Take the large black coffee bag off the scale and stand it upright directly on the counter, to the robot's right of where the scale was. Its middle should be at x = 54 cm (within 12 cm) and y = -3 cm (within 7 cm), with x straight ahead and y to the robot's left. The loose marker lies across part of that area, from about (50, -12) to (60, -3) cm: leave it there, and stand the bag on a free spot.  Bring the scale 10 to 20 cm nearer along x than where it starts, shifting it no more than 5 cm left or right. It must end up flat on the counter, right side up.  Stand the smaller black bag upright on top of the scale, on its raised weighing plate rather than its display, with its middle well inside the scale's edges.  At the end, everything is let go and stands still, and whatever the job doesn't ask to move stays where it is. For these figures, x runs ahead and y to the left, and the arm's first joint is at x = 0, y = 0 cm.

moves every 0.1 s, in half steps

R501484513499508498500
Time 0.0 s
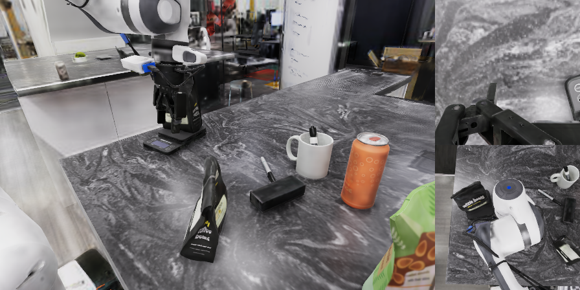C527 R463571408486598485444504583088e424475312

R501468523501514497500
R501440545502528495500
R499416563502538493500
R496400577502546493500
R495394586500550494500
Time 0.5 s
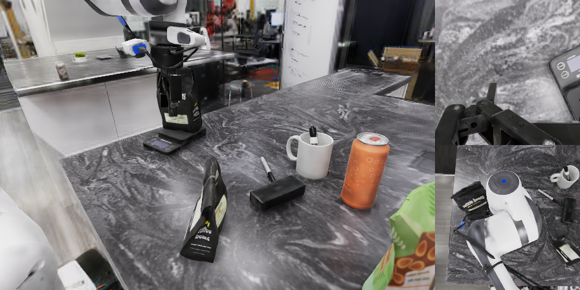C527 R463560416489599491460504592088e424475313

R498396591500552494500
R501400594500552494500
R506408597497552493500
R509412598497552493500
R511422603496552491500
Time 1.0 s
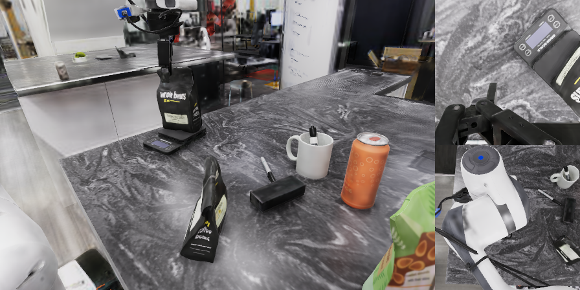C527 R462542432492600498491502600088e429477321

R511428608496554491500
R509448610496550491500
R510466606497546493500
R510480595498538494500
R510490567497528497500
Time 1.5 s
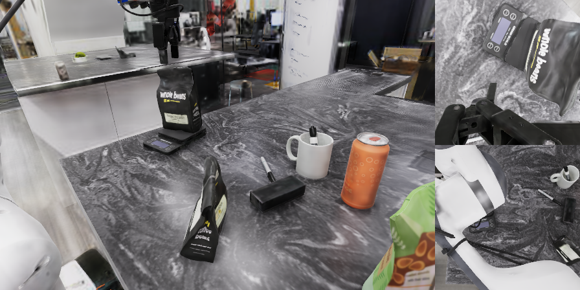C527 R463535450496600500518500598088e436481334

R509494555497524497500
R508496546496522495500
R506496543496520495500
R504496537496518495500
R504496533497516497500
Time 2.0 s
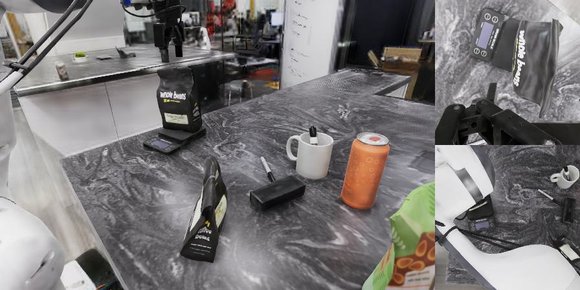C527 R463535458498600501529500596088e439484342

R505496528497514497500
R505498524499512496500
R506502519499512496500
R504506516499514496500
R505504513499512496500
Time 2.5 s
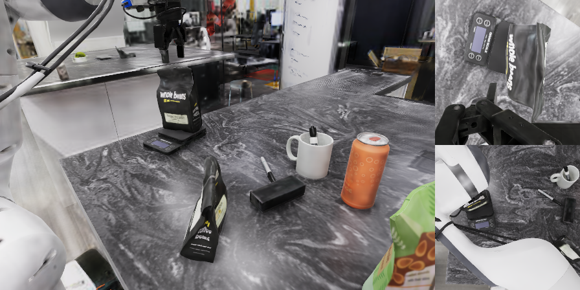C527 R463537461498600500535500594088e440486346

R504500511499508496500
R506498509499506496500
R506496509499504496500
R507494506
R506494504
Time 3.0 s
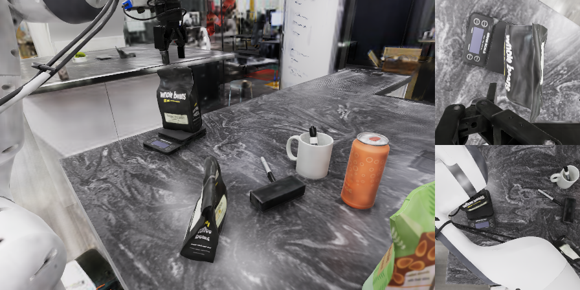C527 R464537462499600501537500593088e440487347

R503496503
hold
hold
hold
hold
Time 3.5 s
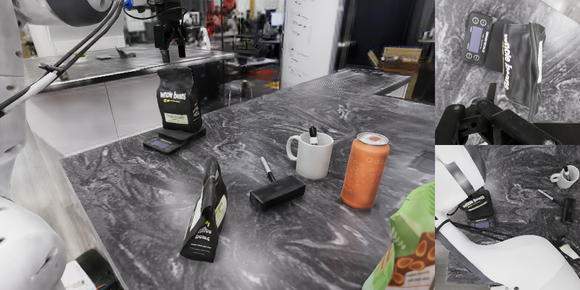C527 R464537463500600500538500593088e441488348

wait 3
R500516500
R500532500
R501548502
R501560502
R501556502
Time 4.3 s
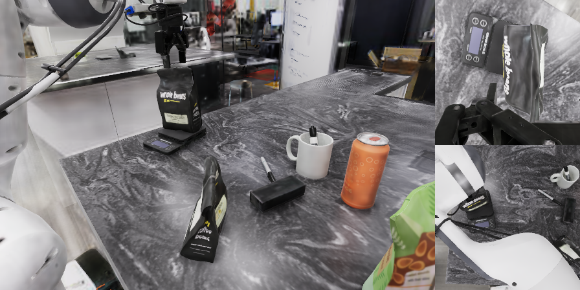C527 R464542463499600498538502593088e441488348

R502546499
R504536499
R505528496
R507520495506502498460
R507514495504502499460
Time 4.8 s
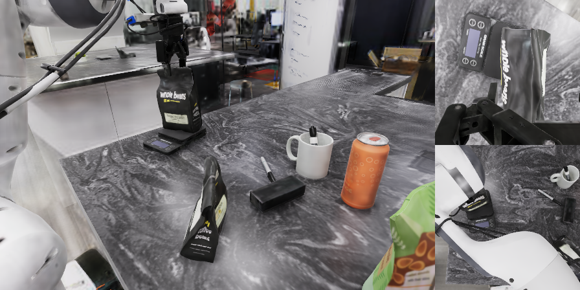C527 R463547464499600498537502593081e441488348

R506510493504502499460
R506506493504502499460
R506506493504502499460
R506506493504502499460
R504506490504500499460
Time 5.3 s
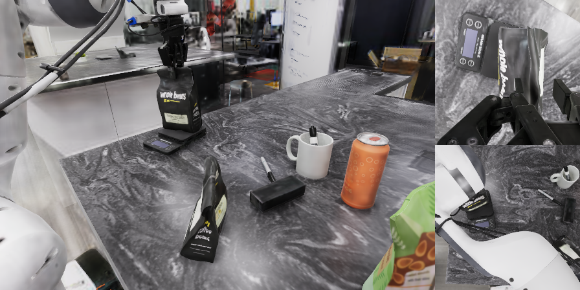C527 R464548465500600499538501592033e441488348

R502504488502500499462
R500502489502500499472
R497502493500500500482
R499502496501500502489
R497500499499500503492
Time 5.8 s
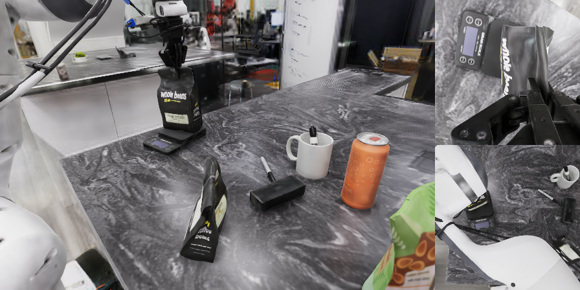C527 R464548463501600500538500592008e440487346

R498500501499500503492
R498500501499500503493
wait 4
R496488501
R496474501
R496466501
R498458505
R499462509
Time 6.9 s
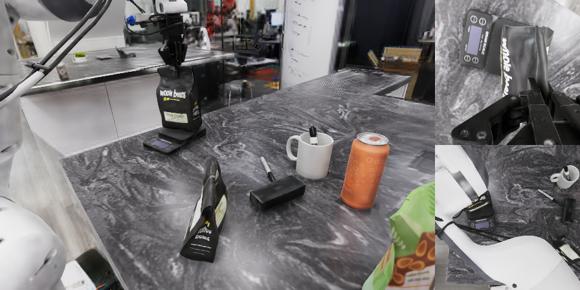C527 R464547462500600499539501592008e440487346

R498468512
R498478512
R496482512
R496484512
R496484512
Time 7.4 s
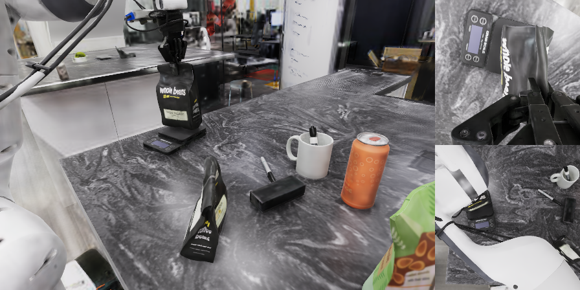C527 R464544462500600499539501592008e440487346

R496486512
R496492510
R497498508
R498502505
hold
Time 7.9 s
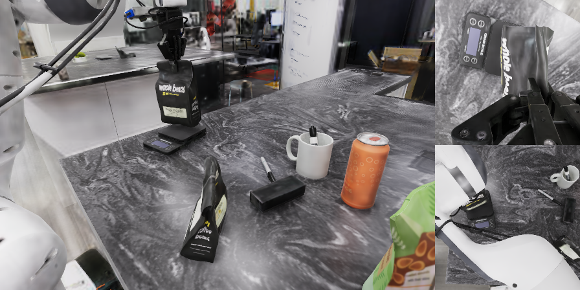C527 R464543463500600500539500592007e440487347

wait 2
R503498497
R503498497
R503498497
R503498497
R503498497
hold
R513498478500494500493
R522500457500490500493
R535500430500486500493
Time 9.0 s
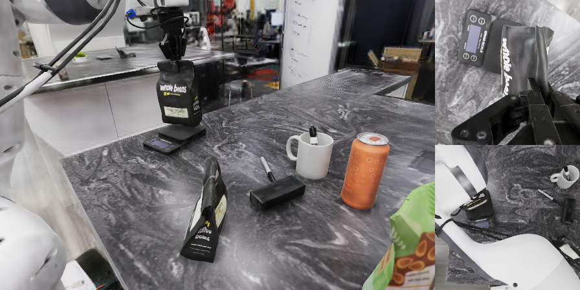C527 R465542462500600499535501594007e440487346

R543502408500484500493
R540504400502484499493
R538508396504484500493
R536512395504482500493
R538514395504482500493
